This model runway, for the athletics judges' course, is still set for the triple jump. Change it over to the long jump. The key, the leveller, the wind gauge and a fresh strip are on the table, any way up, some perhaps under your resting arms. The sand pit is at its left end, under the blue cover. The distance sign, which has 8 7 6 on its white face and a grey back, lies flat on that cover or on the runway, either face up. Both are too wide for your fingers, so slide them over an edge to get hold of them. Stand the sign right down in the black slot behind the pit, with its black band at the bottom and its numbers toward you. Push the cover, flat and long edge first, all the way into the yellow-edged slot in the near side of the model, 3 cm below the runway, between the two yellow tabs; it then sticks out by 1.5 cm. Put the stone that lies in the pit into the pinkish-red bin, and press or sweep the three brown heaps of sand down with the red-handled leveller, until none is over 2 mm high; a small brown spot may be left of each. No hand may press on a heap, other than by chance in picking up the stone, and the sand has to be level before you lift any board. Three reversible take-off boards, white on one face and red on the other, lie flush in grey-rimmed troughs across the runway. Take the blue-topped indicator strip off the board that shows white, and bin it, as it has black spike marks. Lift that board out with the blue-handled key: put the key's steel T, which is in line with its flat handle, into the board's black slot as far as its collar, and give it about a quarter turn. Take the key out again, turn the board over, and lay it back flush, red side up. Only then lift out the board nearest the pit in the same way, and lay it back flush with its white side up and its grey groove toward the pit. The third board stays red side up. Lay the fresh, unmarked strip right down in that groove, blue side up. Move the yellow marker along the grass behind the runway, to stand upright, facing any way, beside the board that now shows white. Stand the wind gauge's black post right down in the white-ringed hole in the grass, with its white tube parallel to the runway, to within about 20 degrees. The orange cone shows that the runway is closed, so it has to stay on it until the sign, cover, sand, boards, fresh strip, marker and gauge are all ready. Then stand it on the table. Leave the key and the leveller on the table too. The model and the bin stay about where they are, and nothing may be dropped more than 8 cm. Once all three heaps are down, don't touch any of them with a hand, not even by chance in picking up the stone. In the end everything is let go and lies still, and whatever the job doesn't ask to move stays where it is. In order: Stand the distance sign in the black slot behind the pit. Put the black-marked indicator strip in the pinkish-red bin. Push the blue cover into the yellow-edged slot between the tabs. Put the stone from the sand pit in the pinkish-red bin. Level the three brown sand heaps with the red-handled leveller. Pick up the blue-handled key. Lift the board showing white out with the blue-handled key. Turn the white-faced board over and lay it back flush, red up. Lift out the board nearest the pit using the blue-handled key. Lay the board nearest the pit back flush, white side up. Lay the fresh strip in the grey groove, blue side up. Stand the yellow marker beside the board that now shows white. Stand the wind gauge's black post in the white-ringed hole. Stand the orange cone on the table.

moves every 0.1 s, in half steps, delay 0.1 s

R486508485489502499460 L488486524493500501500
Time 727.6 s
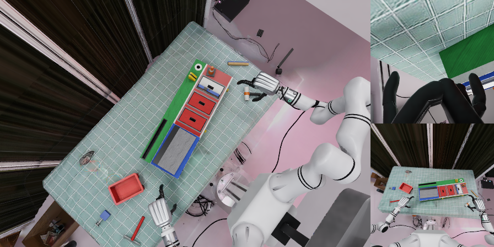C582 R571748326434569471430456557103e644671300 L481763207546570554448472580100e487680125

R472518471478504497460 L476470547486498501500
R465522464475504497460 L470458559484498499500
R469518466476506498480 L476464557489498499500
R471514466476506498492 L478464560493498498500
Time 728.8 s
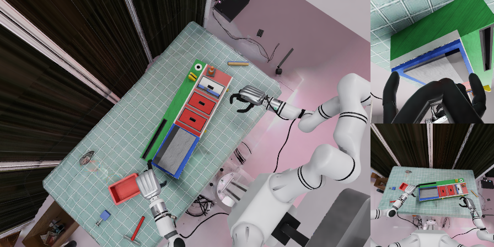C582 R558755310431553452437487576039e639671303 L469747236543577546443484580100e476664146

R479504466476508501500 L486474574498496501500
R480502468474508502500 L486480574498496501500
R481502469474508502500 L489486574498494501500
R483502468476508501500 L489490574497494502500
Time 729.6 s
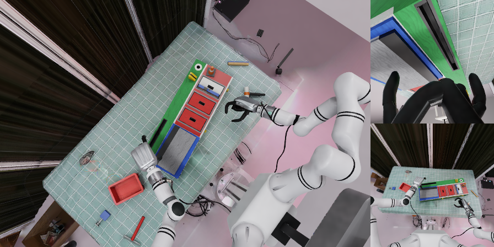C582 R551756298423533445446514583039e636671304 L463743265535582545437485576100e478662175

R485496468474510502500 L501522573492492506500
R487496470476508501500 L504528570491494507500
R491498482486504501500 L505518542494496502500
R487498477481506502500 L508508514
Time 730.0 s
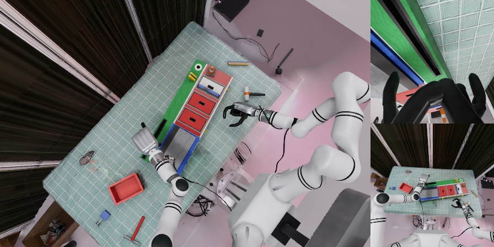C582 R549755293420524445450526583039e635672305 L463747278530585542435486574100e483664188

R483496465468512502500
R479496453461512502500
R480496458463512501500
R480496458463512501500
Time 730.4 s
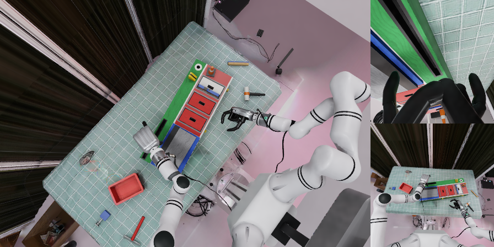C582 R546755286416512448456542580039e633672305 L463747278530585542434487574100e484665189

R478494456463514501500
R478496456463514498500
R477496457463514498500
R475496458463514498500
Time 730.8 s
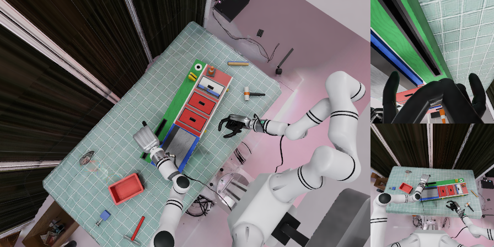C582 R541754278410498456465564569039e629674306 L463747278530585542434487574100e484664189

R476498456463514498500
R473500455464514495500
R473500455464514495500
R470500458465516494500
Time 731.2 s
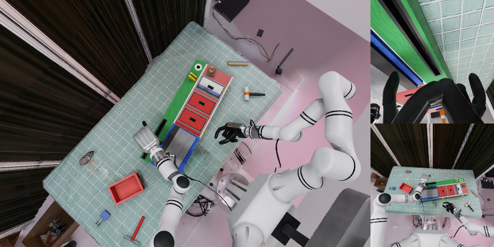C582 R536754269406490468474580553039e623677307 L463747278530585542434487574100e484664189

R471502456465516494500
R468504456465516494500
R468506459465516491500
R465508459467518490500
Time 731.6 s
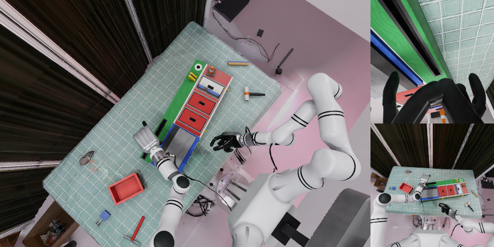C582 R530755261402489483483592534039e616681308 L463747278530585542434487574100e484664189

R465508459467518490500
R468510462470516491500
R471508469475514491500
R476506473479512493500
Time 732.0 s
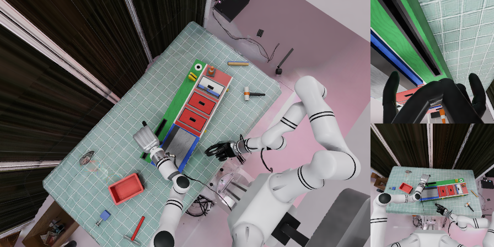C582 R524756255400493495492598518039e608684307 L463747278530585542434487574100e484664189

R487504483489506496500
R490504487492504496500
R487504487489506496500
R486504485489506496500
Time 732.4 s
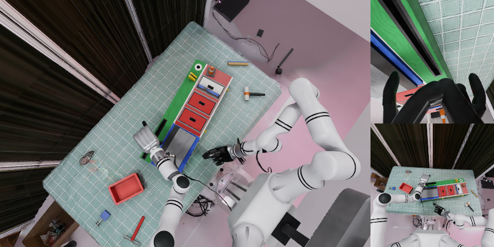C582 R521757252400497502497600508039e603686306 L463747278530585542434487574100e484664189

R487502487492506496500
R490502490493506498500
R491504492493504498500
R491504492492504496500
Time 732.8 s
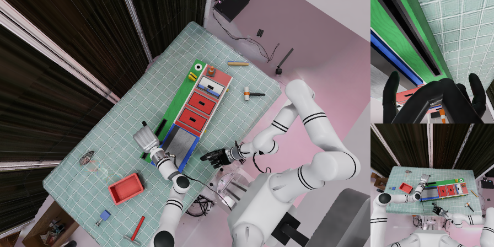C582 R519758250400499506499600503039e600687305 L463747278530585542434487574100e484664189

R493502491493504498500
R495500491
hold
hold
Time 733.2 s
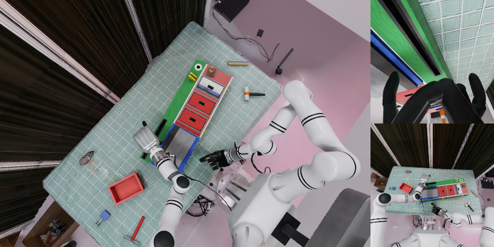C582 R518758248400500507500600500039e599687305 L463747278530585542434487574100e484665190

hold
L500526500
L500552500
L520546490
L533518484
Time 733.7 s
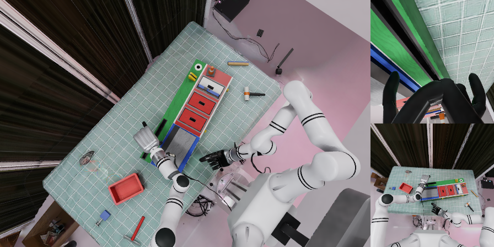C582 R518758248400500507500600500039e599688305 L463753278530586542434487574100e484669190

L541500478
L549502472
L549502472
L544502476
